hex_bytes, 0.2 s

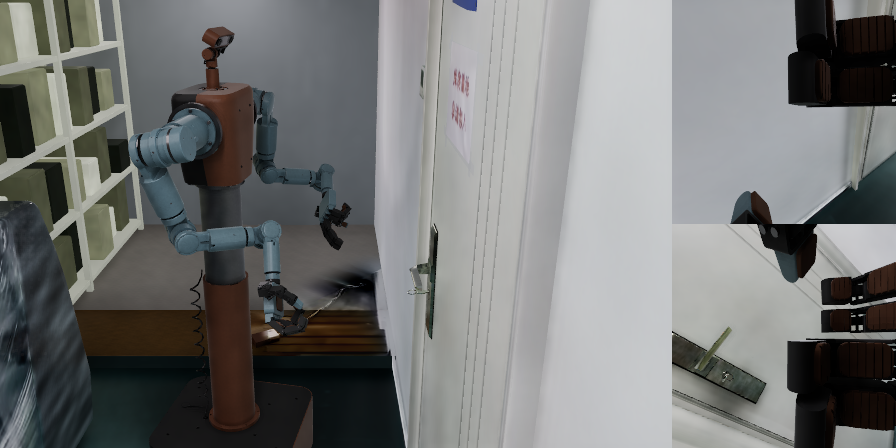R -90 834 1558, 95 -17 -27, -11 -97 20, 23, tips -73 -78 104, -73 -109 110, -51 -121 109, -14 -82 62, 5 -92 53. L 40 859 2309, 88 45 16, 13 10 -99, 147, tips -81 47 121, -118 210 87, -92 222 82, -12 82 61, 8 92 53. Base. Camera 1792, 0 34 94, 100 0 0

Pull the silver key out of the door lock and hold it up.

800800800800800800D5880080080080080080080080080080080080080080080080080080080080080000880080080080080080080080080080080080080080080086F83981B
